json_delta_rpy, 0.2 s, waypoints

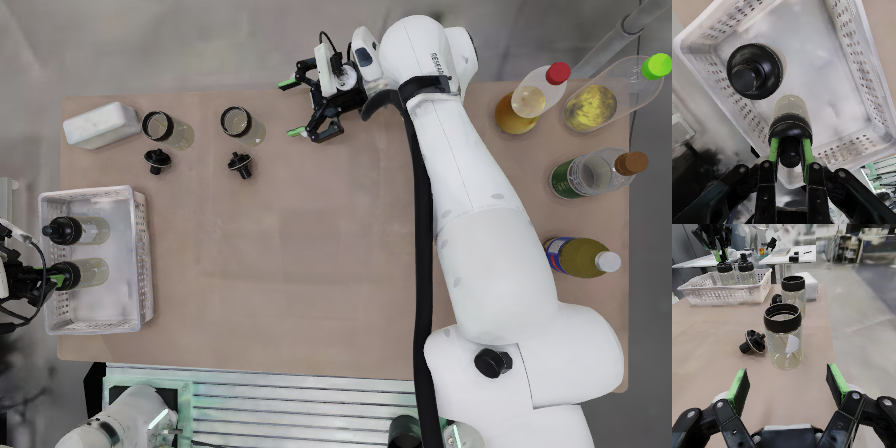R 674 -3 81, -19 95 -24, 98 19 0, 82. L 361 441 135, 0 1 -100, -47 -88 -1, 22. Camera 449 -206 852, 1 14 -99, 0 -99 -14

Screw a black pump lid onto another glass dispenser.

{"right": {"position": {"x": -0.8, "y": 2.2, "z": -0.4}, "rotation": {"roll": -0.2, "pitch": 0.1, "yaw": 0.3}}, "left": {"position": {"x": 0.2, "y": 0.2, "z": 0.1}, "rotation": {"roll": 0.0, "pitch": -0.1, "yaw": 0.1}, "grip": 0.00}}
